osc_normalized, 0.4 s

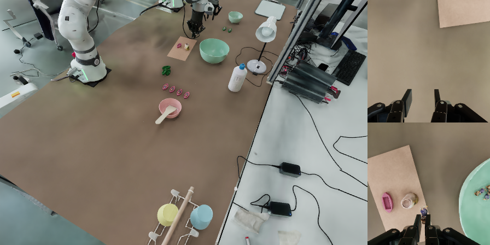R 408 14 123, -4 -4 -100, 99 -12 -4, 11. L 417 281 133, 0 0 -100, -100 -1 0, 37. Camera 861 -1142 883, -21 53 -82, 89 45 6

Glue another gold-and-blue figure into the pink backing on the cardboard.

[-0.143, 0.015, -0.141, 0.025, -0.007, 0.076, 1.00, 0.000, 0.000, 0.000, 0.000, 0.000, 0.000, 0.16]
